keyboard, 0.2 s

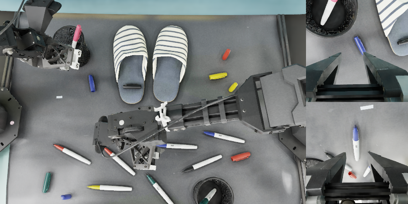R 15 728 101, 44 90 -3, 7 0 100, 32. L -232 661 305, 26 94 22, 95 -21 -22, 32. Camera 784, -1 96 28, 100 1 0

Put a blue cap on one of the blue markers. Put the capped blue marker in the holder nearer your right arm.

L> d11 f16 s10 k3 q7 j2
